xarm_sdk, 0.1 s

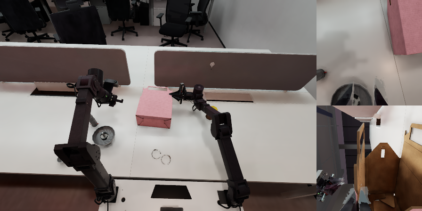R 579 -9 122, 8 100 -1, -1 -1 -100, 2. L 379 322 251, 41 -11 -91, -26 -97 0, 23. Camera -100 75 817, 64 0 -77, 2 -100 2
right.set_servo_cartesian([579.1, -9.0, 121.8, -90.3, 0.4, -4.8])
right.set_gripper_position(24)
left.set_servo_cartesian([378.9, 321.8, 251.3, -179.8, -25.0, -15.1])
left.set_gripper_position(226)

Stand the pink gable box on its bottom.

right.set_servo_cartesian([556.0, -7.0, 151.1, -90.2, -8.6, -4.9])
right.set_gripper_position(0)
left.set_servo_cartesian([379.0, 321.9, 251.4, -179.8, -25.0, -15.0])
left.set_gripper_position(231)
